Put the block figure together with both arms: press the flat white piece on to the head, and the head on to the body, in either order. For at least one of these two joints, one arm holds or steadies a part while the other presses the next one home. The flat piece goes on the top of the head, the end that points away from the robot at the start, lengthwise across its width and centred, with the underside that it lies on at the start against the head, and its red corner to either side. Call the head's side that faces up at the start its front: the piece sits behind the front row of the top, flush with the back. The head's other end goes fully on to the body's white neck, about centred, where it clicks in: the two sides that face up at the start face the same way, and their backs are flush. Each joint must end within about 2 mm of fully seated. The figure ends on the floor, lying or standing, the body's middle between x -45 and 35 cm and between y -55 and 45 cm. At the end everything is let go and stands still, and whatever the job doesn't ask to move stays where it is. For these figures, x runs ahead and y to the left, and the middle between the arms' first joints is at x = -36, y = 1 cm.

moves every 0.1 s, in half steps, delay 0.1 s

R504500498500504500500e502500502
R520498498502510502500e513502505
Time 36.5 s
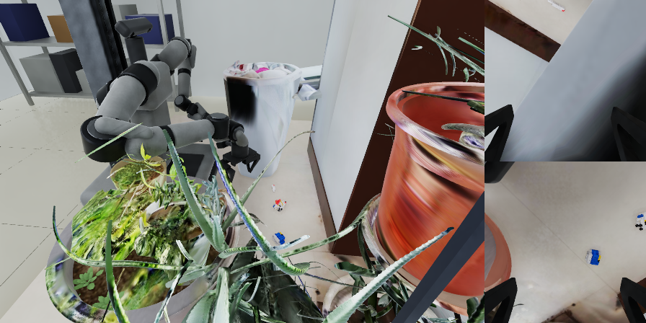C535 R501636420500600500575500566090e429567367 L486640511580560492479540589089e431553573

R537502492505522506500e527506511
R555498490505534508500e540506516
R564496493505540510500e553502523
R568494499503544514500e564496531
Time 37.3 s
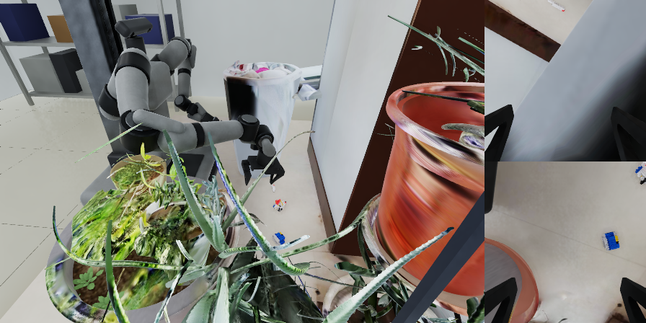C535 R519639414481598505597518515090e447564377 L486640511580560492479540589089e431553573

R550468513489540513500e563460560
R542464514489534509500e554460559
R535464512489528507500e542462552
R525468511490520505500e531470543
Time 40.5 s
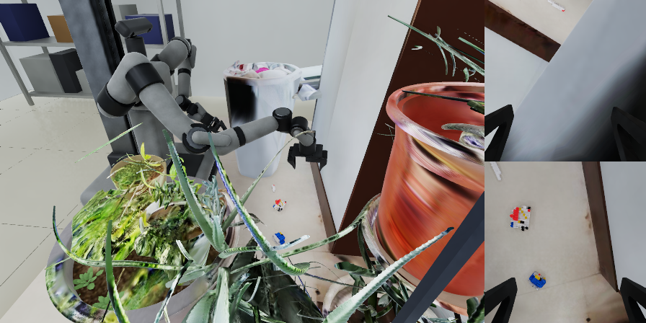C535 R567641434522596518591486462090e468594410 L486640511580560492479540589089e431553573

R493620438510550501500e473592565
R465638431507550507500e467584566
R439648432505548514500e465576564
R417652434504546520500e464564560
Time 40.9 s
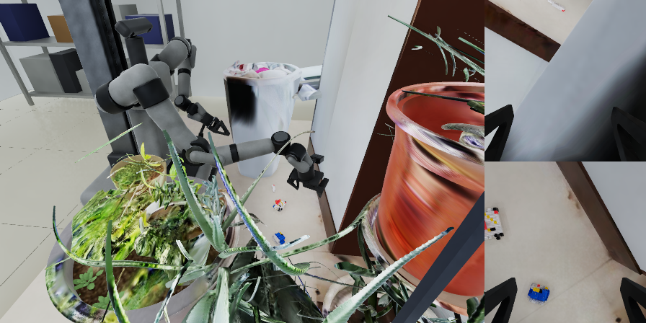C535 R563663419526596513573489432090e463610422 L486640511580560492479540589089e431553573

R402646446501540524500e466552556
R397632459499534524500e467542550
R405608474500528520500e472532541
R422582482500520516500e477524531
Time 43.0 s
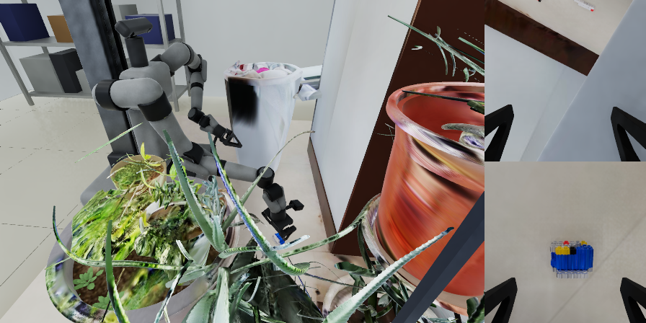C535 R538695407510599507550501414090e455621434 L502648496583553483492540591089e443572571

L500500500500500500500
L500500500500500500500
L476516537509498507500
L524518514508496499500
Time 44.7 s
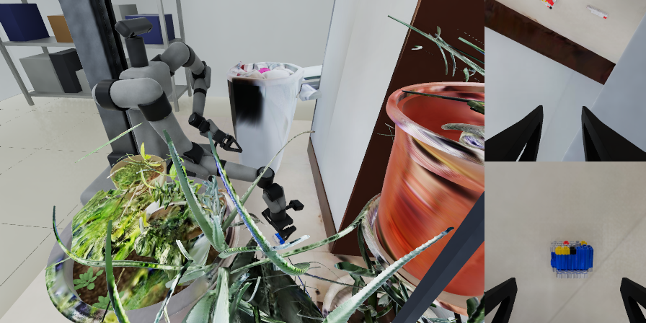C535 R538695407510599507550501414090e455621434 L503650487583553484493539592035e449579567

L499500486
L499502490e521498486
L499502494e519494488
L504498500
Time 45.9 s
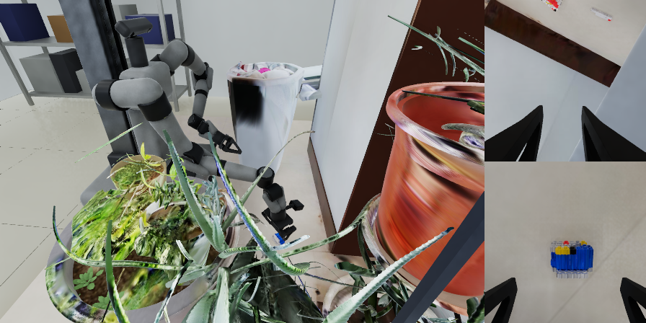C535 R538695407510599507550501414090e455621434 L502650485583553484493539592035e452579564

hold
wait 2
L506500497e502502498
L515500486500500498500e507512493
L529498469497500494500e512528485
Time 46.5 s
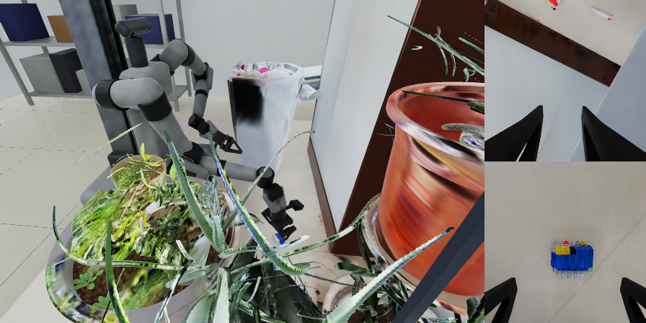C535 R538695407510599507550501414090e455621434 L503650484584552484493539592035e452580564

L543498451495500492500e518544476
L552500436493498493500e521558466
L563496427491494493500e522570457
L572488422489492491500e519578448
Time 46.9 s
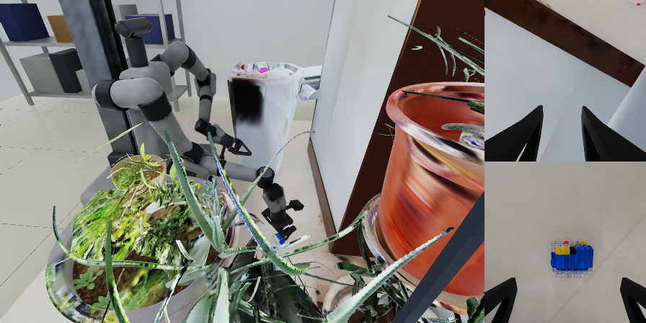C535 R538695407510599507550501414090e455621434 L515648476588545485493543590035e456588559

L582484423485486492500e516582438
L589482430483480496500e511586428
L594480442482474500500e506586419
L596482460480468504500e499584414
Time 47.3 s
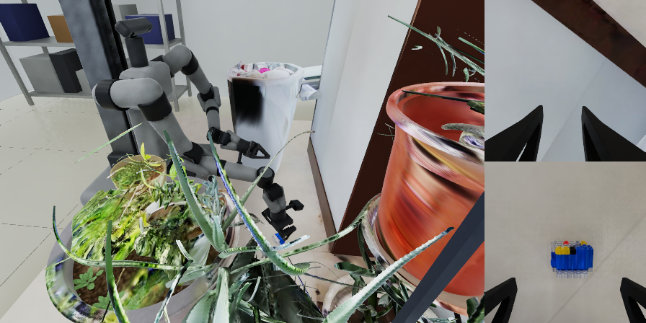C535 R538695407510599507550501414090e455621434 L537642463592538494482554582035e459605544

L593498484479462510500e492580406
L585516509478456518500e484574403
L574538530477454527500e480564402
L555560546477454533500e476554402
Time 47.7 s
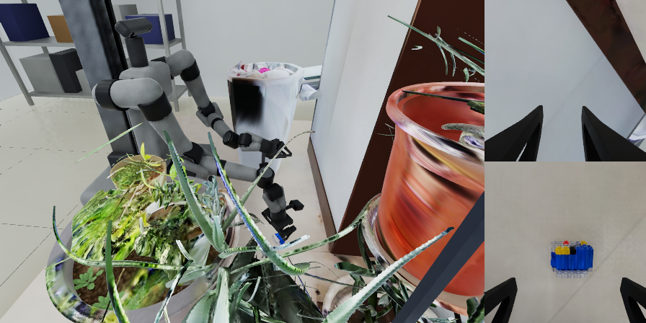C535 R538695407510599507550501414090e455621434 L555642465588546514457562566035e458618529

L532586555476454539500e472546406
L506610560477456545500e470536409
L482626554475458547500e471528415
L459634547475462549500e472520421
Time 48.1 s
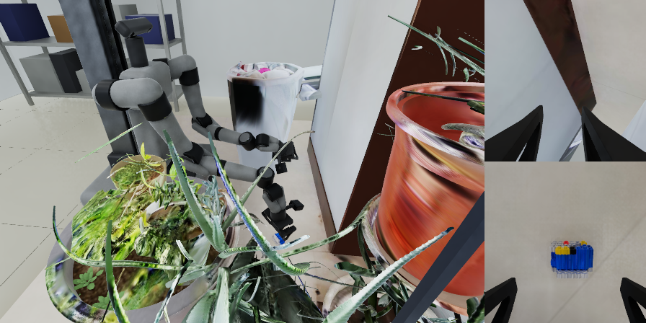C535 R538695407510599507550501414090e455621434 L562661481561573531421552531035e453626509

L441636532477468549500e472514429
L430626519479472544500e475508438
L426610508480478538500e478506448
L432588499481484532500e482504460
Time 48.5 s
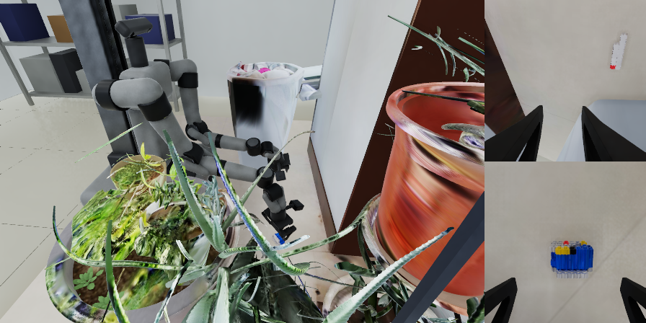C535 R538695407510599507550501414090e455621434 L550686488529592527404528505035e449629498

L445566496487488526500e487500471
L465540492492494517500e494500481
L485516492497500506500e497500490
L495504494
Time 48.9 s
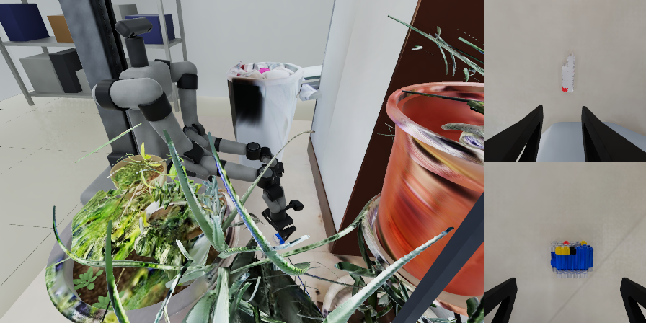C535 R538695407510599507550501414090e455621434 L543695487516596522401517497035e448629493

hold
hold
hold
hold
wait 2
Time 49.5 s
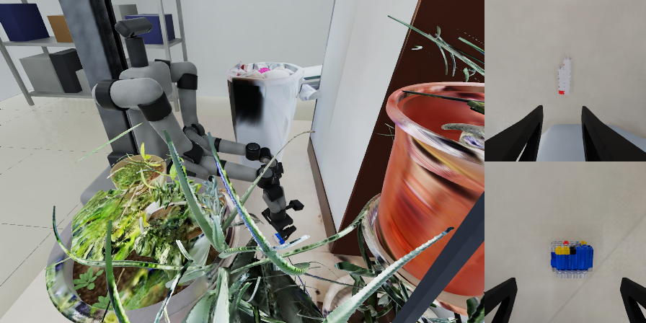C535 R538695407510599507550501414090e455621434 L542696487515596522401516498035e447629493

hold
hold
R500506500500500500481 L500504500500500502500
R500510498500500500481 L502508500501500506500
R500514498500500500490 L504510500499500506500
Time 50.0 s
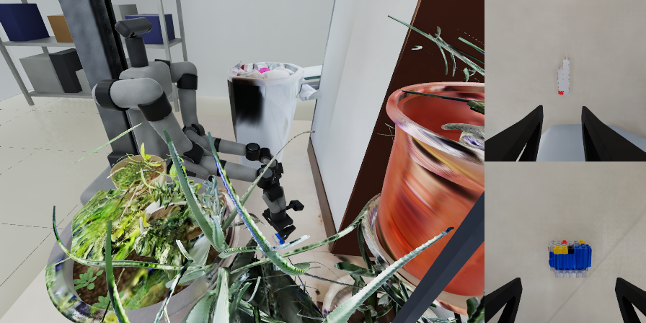C535 R538695406510599506550500413075e455621434 L542696487514596522401515498035e448629493

R500516502 L508508501499498506500e529490523
R506512503 L510506499e531488525
R506510501502498498500 L509508505501500506500
R506510503 L505512508501498506500
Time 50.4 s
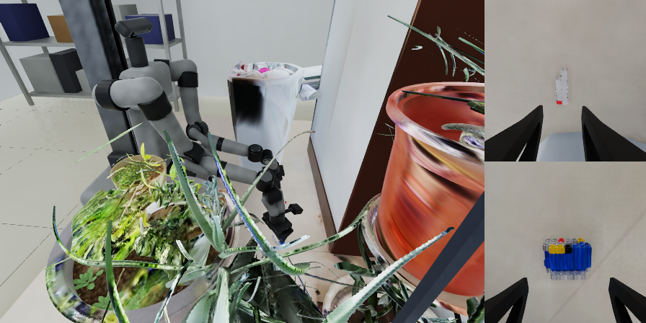C535 R538698406510599506549500413070e456620433 L543698486511597521401511499035e452627495

R504512504 L504512504499496506500
R502514504502498498500 L506508499499498506500
R504512504 L510504497498498504500
R504514504 L510506499498498504500
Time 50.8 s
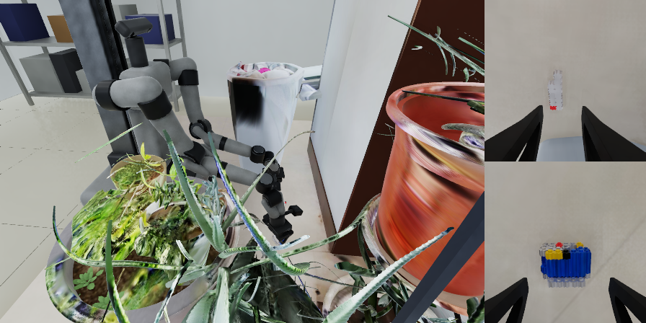C535 R538701405511599506550499413070e457619433 L542702487504597522400505498035e457624495

R500516504 L508508497496496504500e529478507
R504512504 L506508499e525482509
R506510503 L511504505
R506512503 L507508509
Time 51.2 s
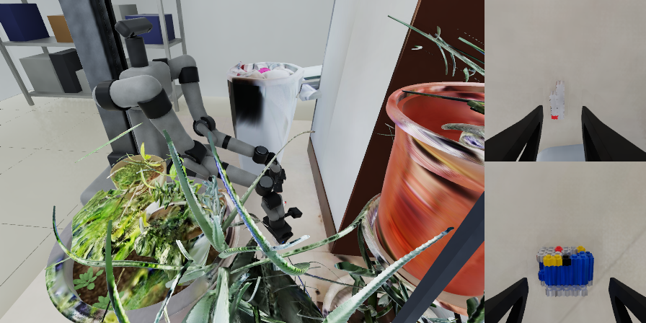C535 R538704405511599506550500413070e459618432 L543703486502598521400503497035e461621495

R504512504 L501512508
R506510503 L503512508
R506510503 L505510506
R504506502 L504506502
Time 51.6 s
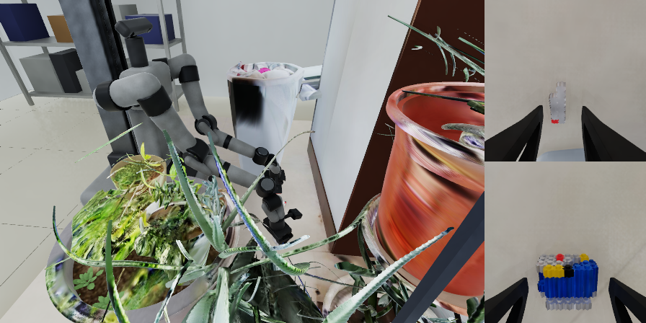C535 R539707406511599507550500413070e461615431 L543707488502598521400502497035e462619495

R504500498 L504504498
R504498498 L504506498
L504508502
L500500500500500500500
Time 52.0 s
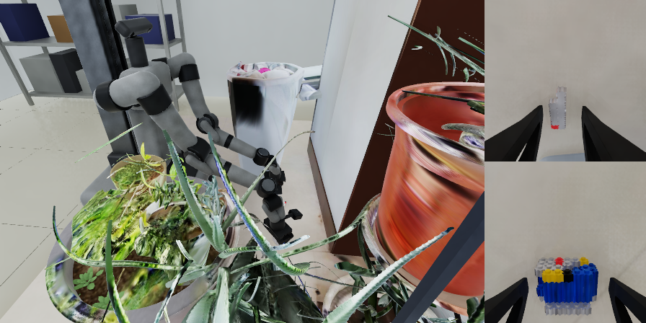C535 R539706406511599506550500413070e462614430 L543708488501598521400502497036e464618495

L500500500500500500500
L496502500
L494504505
L498502504
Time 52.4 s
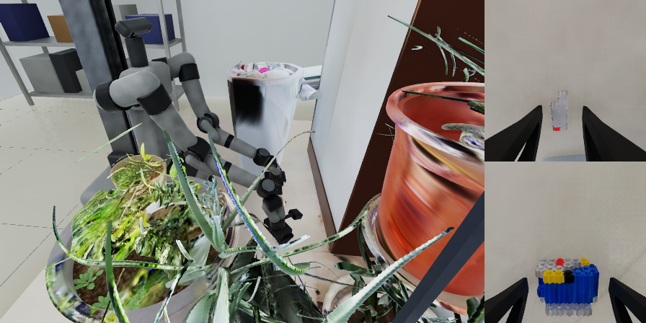C535 R539707406511599507550500414070e462614430 L543708487502598521400503498036e465617494

hold
hold
L496502504
L496500504
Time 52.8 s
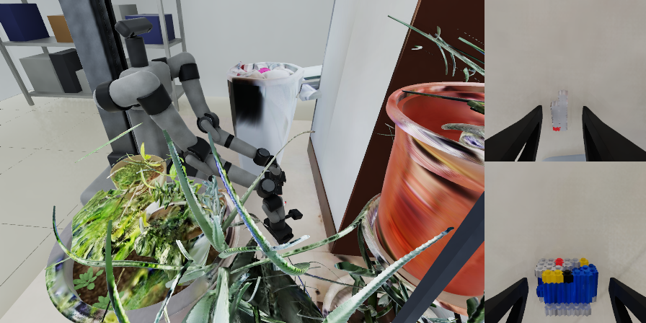C535 R539706406511599507550500414070e462614430 L543708487502598521400503498036e465617494

L498496502
R500500500498500500495 L502496504500498500495
R500500500498500500495 L500500502500500500495
R498500500500500500492 L500500500500500500492
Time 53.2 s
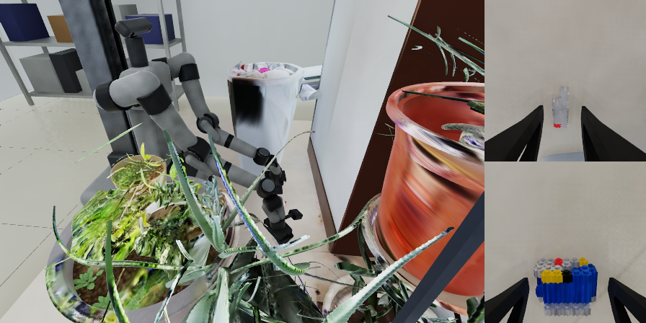C535 R539707406511599506550500414066e462614430 L543707487502598521400502497033e464617495

R498498500500500500492 L500498500500498500492
R498500502500500500492 L502498500500498498492
R498502504500500502492 L502498502500498498492
R496502504500500502492 L504496502500500498492
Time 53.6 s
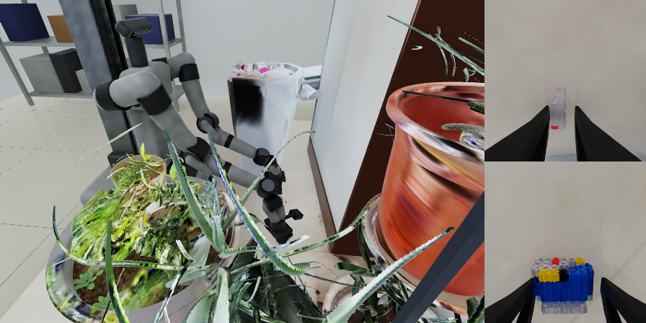C535 R539706406512599506550500413052e462614430 L543707487501598521400502497019e464617495

R498502502498500502492 L504496500500500500492
R500498500500500500492 L502498502500500500494
R500498500500500500492e498504502 L500500502500498500495
R500498500500500500495 L500500502500498500495
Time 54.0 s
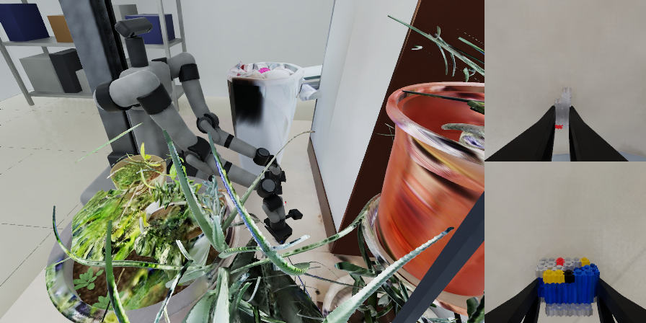C535 R539706406511599506550500414046e462613430 L543707487502598521400502497012e464617495

R498502502500500500495 L502500502500498500495
R498500502500500500506 L498502502500498500495
R494486515500490502500 L494484501498498500506e475526507
R489472525500482504500 L496464498498496498500
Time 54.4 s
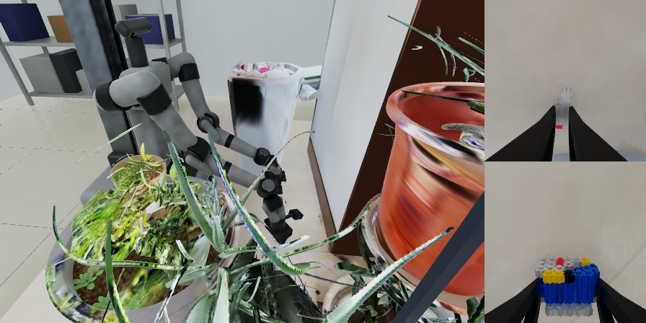C535 R539705406511599507552500415046e460616431 L544706487502598521400503497012e463619495

R485482530498472504500 L490468499500500496500
R481502528501466506500 L480486502501506494500
R478512522499462508500 L474494505501510494500
R480508516497462506500 L476496505501512494500
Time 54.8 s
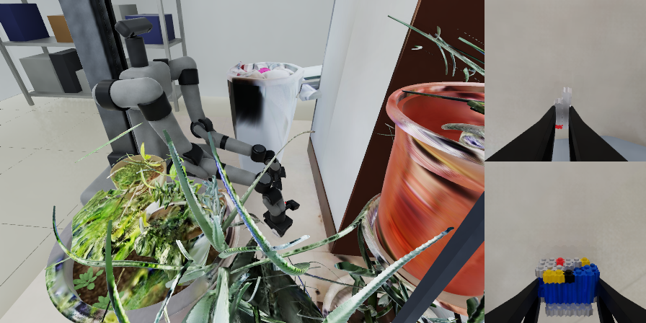C535 R537703412507599509570502429046e454622432 L542700485507598520400507500012e454626498

R486504524498460504500 L480492504503514492500
R485504526499460506500 L480488500503514490500
R482506524499462506500 L476490501501512492500
R483506526499462506500 L474490501501512492500
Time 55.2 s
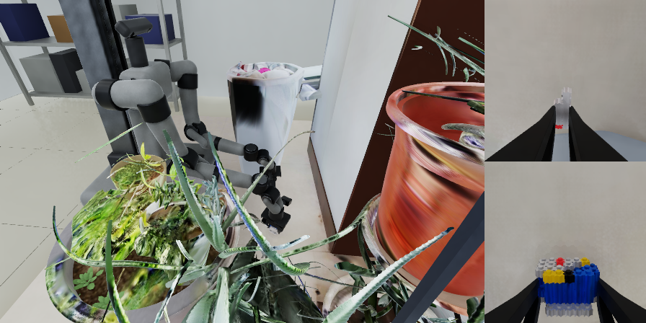C535 R535703417501599510587504451046e450624429 L538698485515597519401514509012e446631502

R485504528499462506500 L476490501501514492500
R485504528499462506500 L476488497501514492500
R485504530500462504500 L476488499501514492500
R485502530500460504500 L476488497501514492500
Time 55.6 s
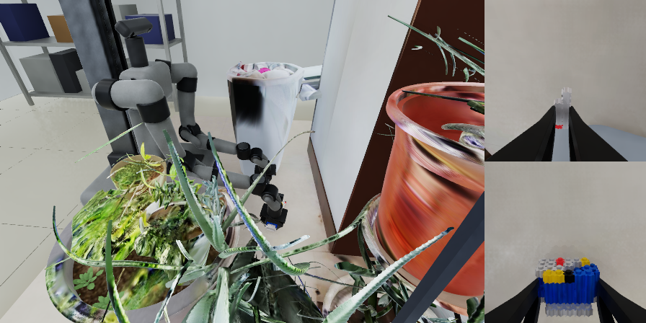C535 R533705422495600509597507476046e448625426 L534695484522596518403519518012e438634506

R485502530499460506500 L476488497501514492500
R487504528499462506500 L476488497501514492500
R489502529501462506500 L477486496501514490500
R489500527499462506500 L477486496501514490500
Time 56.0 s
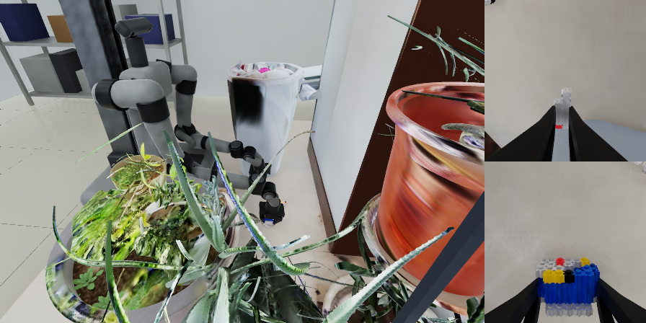C535 R530705428490599507599510503046e448625423 L530692484529594517407524526012e432636511

R491498529498460504500 L477486496501514490500
R491498529498460504500e516482480 L477486494503514490500
R493498527498462500500e512484477 L477486494503514490500
R496498521500462496500 L477486494501514490500
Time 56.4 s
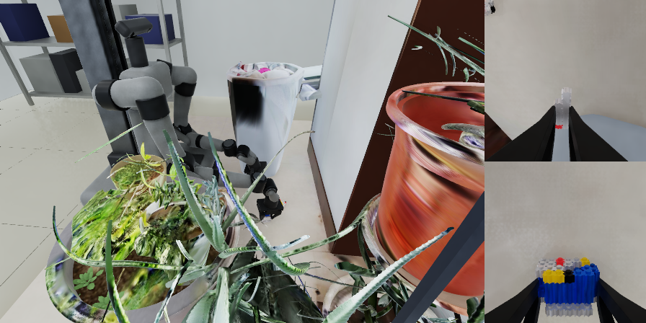C535 R528706434486599503595513530046e450622420 L525690483536592515411530535012e426637516

R498498520499462494500 L477486496501514490500e478498539
R494498523499462494500 L477486496501514490500e480496540
R495498527499460494500 L477484494501514490500
R499496524499460492500 L479484496499512490500
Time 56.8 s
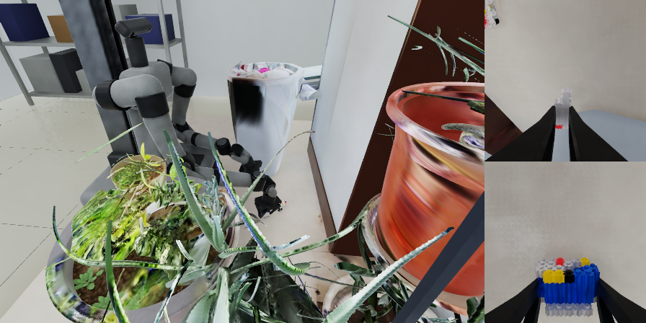C535 R528705438489599501585509551046e451621418 L522687482543589512416534543012e422637522

R503494524497462492500 L477484492499514490500
R501494524497462492500 L475486493499514492500
R499496524497460494500 L475486491501514492500
R498496522497460494500 L477486492501516490500
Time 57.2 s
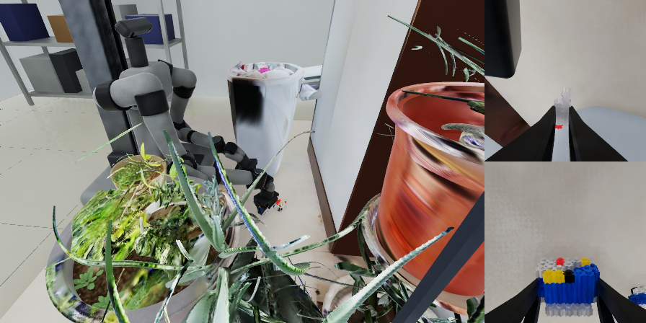C535 R527704445494600499566504575046e453618416 L518684481550586508423540550012e417636528

R500496522497460494500 L477484492501516490500
R501494528499460492500 L475484495501514490500
R501494526497462492500 L475484491501514490500e490484541
R501492530499460492500 L475484493501514490500e495482545
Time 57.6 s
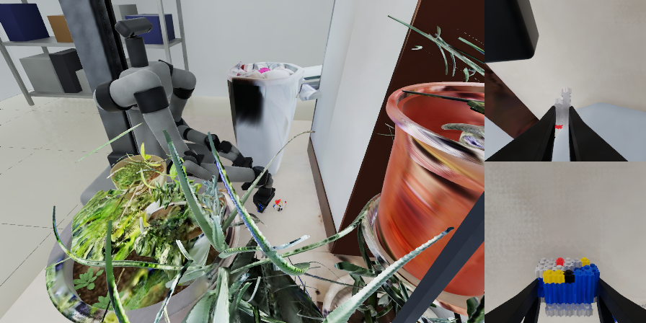C535 R527704448498600498547503588046e456616416 L514682480555583504430544556012e414634533

R501494528499460492500 L477484496501514490500
R503494526499460492500 L484478498499512488500
R501496526499460492500 L481480496499512490500
R503496524499460494500 L473486493499514492500e498478540
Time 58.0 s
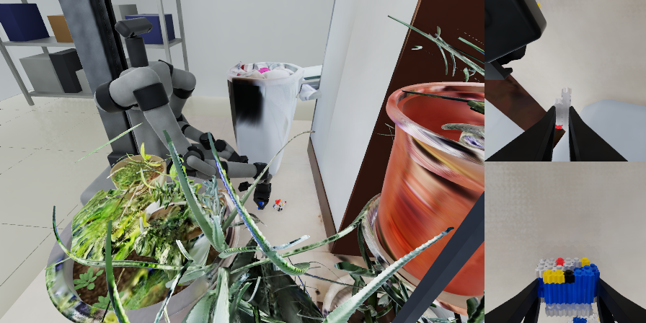C535 R527703453505600499518501598046e459612418 L510679479561579498439548563012e413631540

R503500524497470494500 L477484494501514492500e506478542
R505502524498482496500 L483486496501510492500
R501504524500486496500 L496482498499506492500
R500504516500490498500 L496484496497504494500e514484523
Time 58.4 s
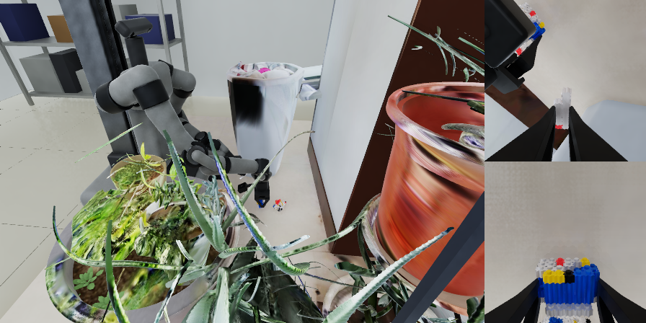C535 R527704456507600499503501600046e462610420 L506677478564577494446550568012e412628546

R501506510 L492488497499506494500e519482528
R503506506 L494488497501508494500
R503508508 L494488501501506494500
R505508506 L492486497499506494500
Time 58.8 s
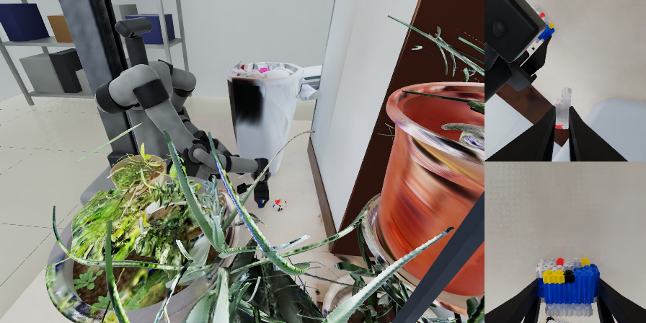C535 R526706457507600499500501600046e463609422 L504676478566575492450551570012e414625550

R503504506 L496488496498504496500e514486519
R502502504 L498492498e516488514
L502496500
L506496503
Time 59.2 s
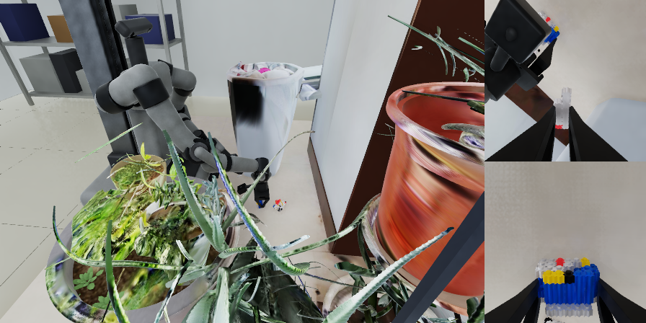C535 R526706457507600499500501600046e463609423 L502675477566574490453552571012e415624552

L504498502
L504498502
L502498502
L502498502
